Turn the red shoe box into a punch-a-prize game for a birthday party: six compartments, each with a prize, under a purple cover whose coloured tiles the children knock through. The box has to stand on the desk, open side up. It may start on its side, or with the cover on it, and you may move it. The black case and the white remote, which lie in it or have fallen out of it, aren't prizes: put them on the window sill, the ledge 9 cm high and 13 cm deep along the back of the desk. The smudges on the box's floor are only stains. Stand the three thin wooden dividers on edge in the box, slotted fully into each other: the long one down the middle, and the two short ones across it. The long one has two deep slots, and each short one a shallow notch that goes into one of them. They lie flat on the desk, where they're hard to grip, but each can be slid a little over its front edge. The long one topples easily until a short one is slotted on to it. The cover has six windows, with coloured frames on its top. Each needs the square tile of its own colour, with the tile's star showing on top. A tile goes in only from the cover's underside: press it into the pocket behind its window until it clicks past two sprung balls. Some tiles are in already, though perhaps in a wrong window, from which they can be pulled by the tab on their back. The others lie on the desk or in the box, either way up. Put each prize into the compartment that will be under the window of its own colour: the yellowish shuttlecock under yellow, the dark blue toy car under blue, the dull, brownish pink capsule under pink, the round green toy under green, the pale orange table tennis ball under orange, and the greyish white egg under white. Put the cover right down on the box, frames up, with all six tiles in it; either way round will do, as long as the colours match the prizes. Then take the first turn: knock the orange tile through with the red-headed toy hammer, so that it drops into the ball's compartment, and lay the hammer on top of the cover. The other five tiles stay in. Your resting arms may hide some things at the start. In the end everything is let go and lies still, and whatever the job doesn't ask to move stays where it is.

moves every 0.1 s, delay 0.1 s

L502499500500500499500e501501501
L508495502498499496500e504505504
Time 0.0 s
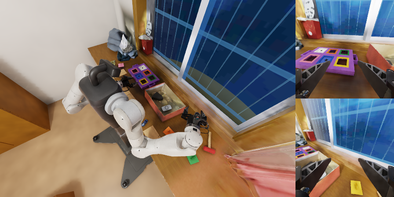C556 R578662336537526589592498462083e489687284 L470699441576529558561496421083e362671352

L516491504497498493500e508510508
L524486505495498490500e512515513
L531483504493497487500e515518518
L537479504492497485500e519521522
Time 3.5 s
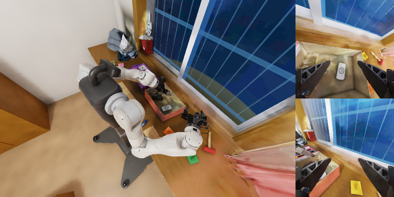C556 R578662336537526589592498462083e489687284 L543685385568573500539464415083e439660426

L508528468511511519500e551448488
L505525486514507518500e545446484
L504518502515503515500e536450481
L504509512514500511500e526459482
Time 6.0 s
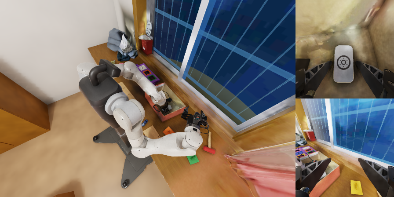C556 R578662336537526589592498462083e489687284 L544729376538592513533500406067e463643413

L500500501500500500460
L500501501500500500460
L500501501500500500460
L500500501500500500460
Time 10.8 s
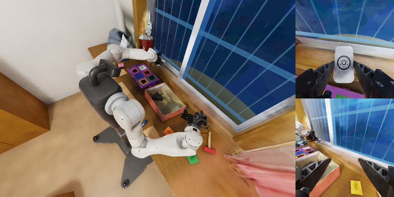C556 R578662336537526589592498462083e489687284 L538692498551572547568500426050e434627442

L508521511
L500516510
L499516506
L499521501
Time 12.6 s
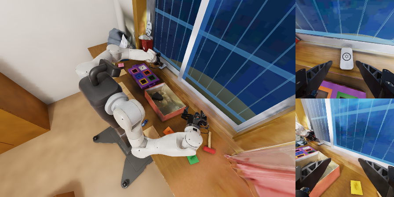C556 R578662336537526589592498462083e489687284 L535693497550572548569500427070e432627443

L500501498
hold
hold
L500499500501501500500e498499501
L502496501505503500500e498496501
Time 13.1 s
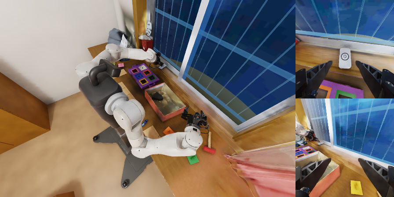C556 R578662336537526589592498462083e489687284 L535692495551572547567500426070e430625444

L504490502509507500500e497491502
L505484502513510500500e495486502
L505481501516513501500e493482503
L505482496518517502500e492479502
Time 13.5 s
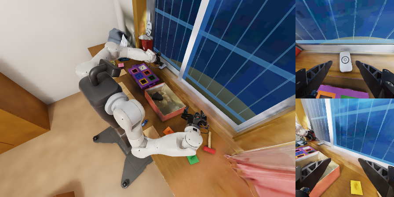C556 R578662336537526589592498462083e489687284 L537687496557564551557514419070e428620445

L502484492519520503500e490476502
L497490487519523505500e488474502
L491497481518525507500e486473501
L482506476516527509500e484472500
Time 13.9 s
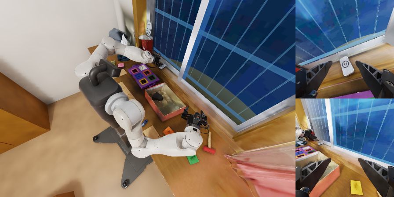C556 R578662336537526589592498462083e489687284 L537683492568555548531537413070e424612445

L471515471513528511500e482471498
L459524467510528513500e480471497
L447530463507528515500e479473496
L435535459503527517500e477474495
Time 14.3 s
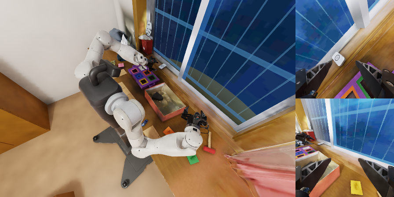C556 R578662336537526589592498462083e489687284 L524690480575560528488554417070e417601444

L426536456500526518500e477475493
L420534454497524517500e477478493
L417530452494522517500e477480492
L417525450492519516500e478483492
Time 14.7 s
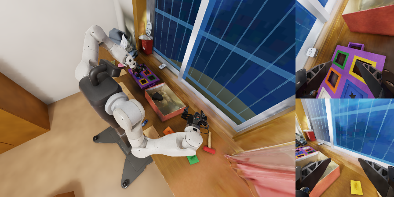C556 R578662336537526589592498462083e489687284 L493705461563578501445545429070e408592442

L422518450491517514500e480485492
L430512452490514512500e482488492
L441507458491512509500e484490493
L452504464492510507500e487493494
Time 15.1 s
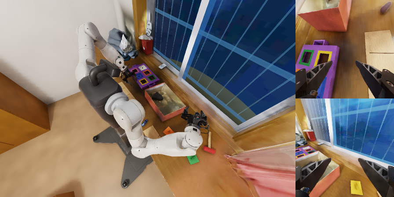C556 R578662336537526589592498462083e489687284 L462712442544587477423523441070e400586439

L465501473494507505500e490495496
L481500484497504503500e494497497
L494499494e498499499
hold
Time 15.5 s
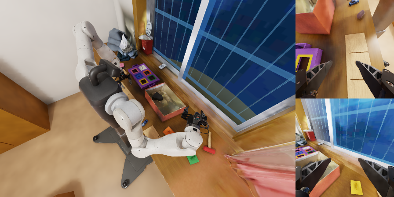C556 R578662336537526589592498462083e489687284 L449713432536588467417514446070e397584437

hold
hold
hold
L505512506500500500460
L510523512500500500460
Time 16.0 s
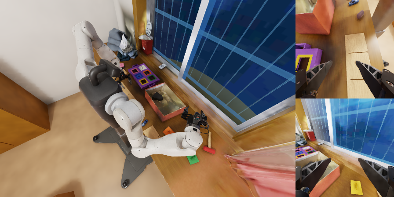C556 R578662336537526589592498462083e489687284 L450713432536588467417514447064e397585438

L508520512500499500460
L504508506500499500461
L502502502500500500473
L501510501500500499491
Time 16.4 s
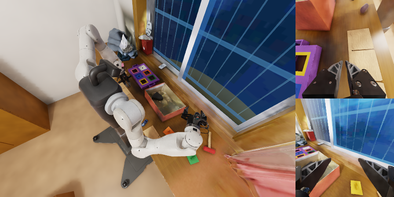C556 R578662336537526589592498462083e489687284 L452719435535588467417513446005e400591441

L501517501
L500518500
L501514501
L500512501
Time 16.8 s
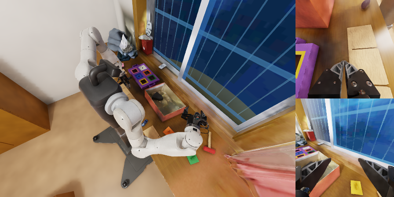C556 R578662336537526589592498462083e489687284 L452725435536587467417514446000e401595443

L500510501
L501508501
L501507502
L501507502
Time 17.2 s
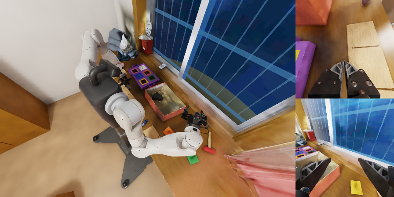C556 R578662336537526589592498462083e489687284 L452729435536587467417514446000e402598444

L500508501
L500506501
L497505500
L500500500500500500500
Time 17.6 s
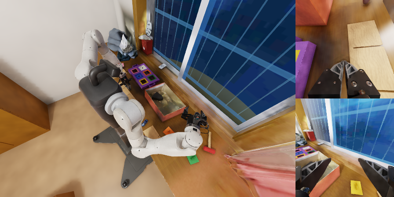C556 R578662336537526589592498462083e489687284 L453729435537587467417515446000e403599445

L500500500
L500498500
L500497500
L501497500
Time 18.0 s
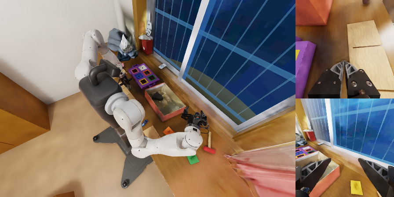C556 R578662336537526589592498462083e489687284 L453729436537587467417515446000e403599445

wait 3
L499501500
L499502500500499501500
L498504501
L498505500501500501500
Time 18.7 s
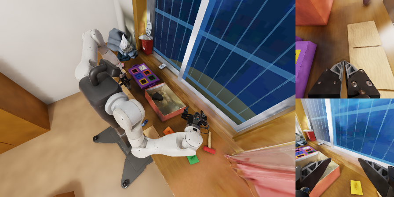C556 R578662336537526589592498462083e489687284 L453729435537587467417514446000e403598445

L499503501
hold
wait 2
L498500499
L496499498
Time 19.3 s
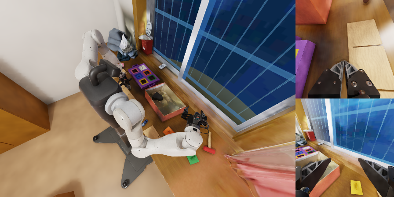C556 R578662336537526589592498462083e489687284 L452729436536587468417514446000e403599445

L493499496
L493500495
L491500494
L489500493
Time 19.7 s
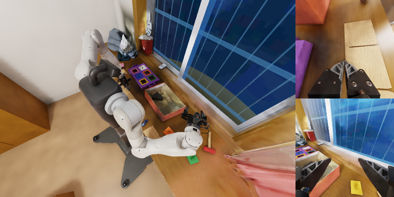C556 R578662336537526589592498462083e489687284 L449729434536588468417514446000e401598444

L485500490
L483500488
L482499487
L482499487
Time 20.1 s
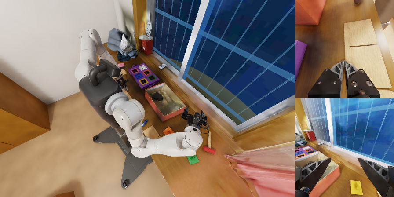C556 R578662336537526589592498462083e489687284 L442729430536588468417514446000e397597443

L482500487
L482500487
L482500487
L482500487
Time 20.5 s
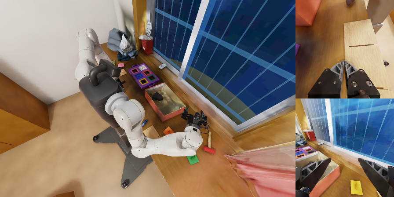C556 R578662336537526589592498462083e489687284 L435729425536588468417514446000e394595442

L489491492
L497482497
L495465496
L487452491
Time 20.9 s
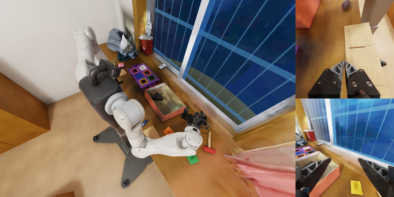C556 R578662336537526589592498462083e489687284 L431724422536588468417514446000e393589439

L480448485
L474451481
L484472487
L496491496
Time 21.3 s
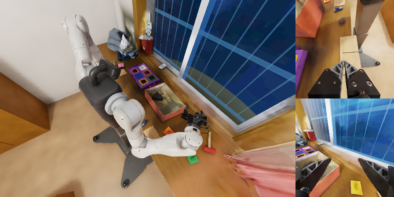C556 R578662336537526589592498462083e489687284 L423704416536588468417514446000e394571426

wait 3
R500500502e501500501
R499498509501497500500e503500502
R497496520502494499500e508500504
R495494530502492498500e511500507
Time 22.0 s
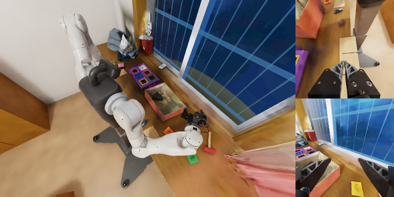C556 R577661340534525591594498466083e491687285 L423704416536588468417514446000e393569425

R493492538503489498500e515500509
R491489545503487498500e519499510
R487487552503485497500e522498512
R481485557503483496500e524497514
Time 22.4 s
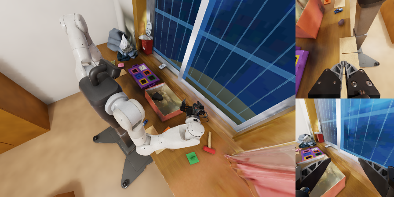C556 R573657357518521596598495482083e497687289 L423704416536588468417514446000e393569425

R476485560503481496500e526495516
R471485562502480496500e528493517
R467486562500479495500e529491517
R461487560499478494500e530488518
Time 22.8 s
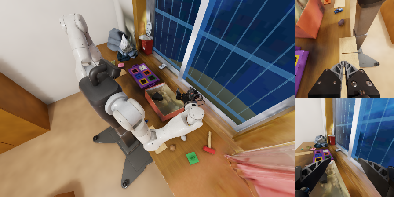C556 R564652379496518598599491506083e506685294 L423704416536588468417514446000e393569425

R457490558498478494500e530487518
R454495554497478493500e529485517
R452500549496478493500e529482517
R451505542494479492500e528480516
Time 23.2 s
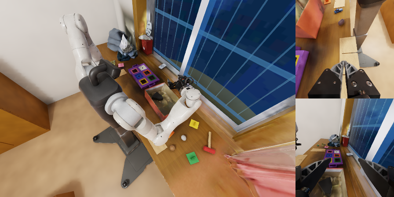C556 R546649401468523592591482536083e518679301 L423704416536588468417514446000e393569425

R453511536492480492500e527479515
R456517530491482491500e526477514
R460523524490484491500e525476512
R465528516488485491500e523475511
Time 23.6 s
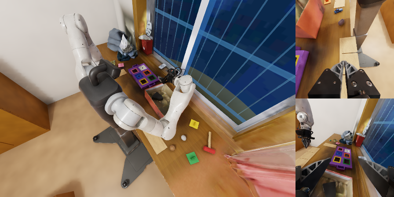C556 R527655415448537577576478562083e528671307 L423704416536588468417514446000e393569425

R472533510487486491500e521474510
R479535504487488491500e520474508
R487538499487490491500e517475505
R494538495488492492500e516475504
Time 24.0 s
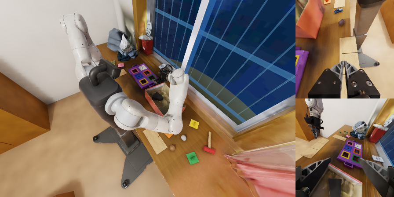C556 R516670418441558556558483579083e537659310 L423704416536588468417514446000e393569425

R500538492488494492500e514476502
R505537489487495492500e512477502
R509533487488496493500e511478501
R513530485489498493500e509480499
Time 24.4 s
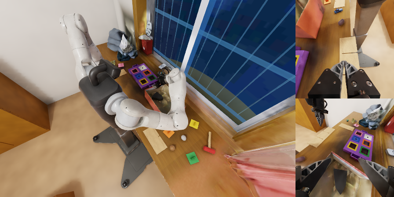C556 R516684414444572540550492586083e542651311 L423704416536588468417514446000e393569425

R515527485491499494500e507483498
R514523485492499495500e506485498
R514519486493500496500e505487498
R512514489494500496500e504490498
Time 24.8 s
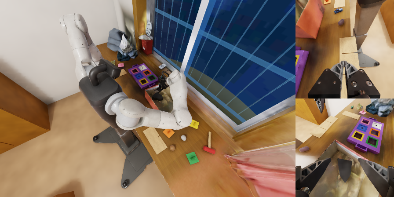C556 R521693408448580531549497587083e545645311 L423704416536588468417514446000e393569425

R510510492496501497500e503493499
R506506495e502495499
R503503498e501498499
hold
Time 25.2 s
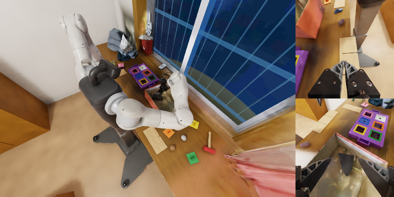C556 R524697405451583528550500587083e546642310 L423704416536588468417514446000e393569425

hold
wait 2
R501506501
R501512502500499500500
R500516501
